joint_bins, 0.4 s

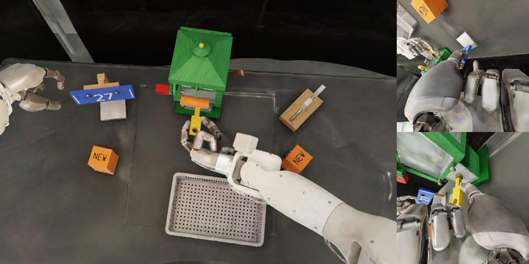R joints 62 -28 -6 69 131 -13 -24, 546 20 65, 95 30 -7, 30 -95 -10, 27, tips -47 -76 198, -46 -113 198, -25 -77 96, -5 -80 91, 13 -87 82. L joints 107 -41 -64 55 -44 -6 24, 587 356 137, 5 -33 -94, 99 14 0, 29, tips -45 76 196, -44 113 195, -25 77 98, -4 79 93, 14 85 83. Camera 237 13 950, 30 0 -95, 1 -100 0

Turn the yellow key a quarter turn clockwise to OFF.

128 128 128 128 128 128 129 34 128 128 128 128 128 128 128 128 128 128 128 128 128 128 128 128 128 128 128 128 128 128 86 128 128 128 128 128 128 128 128 128 128 128 128 128 128 128
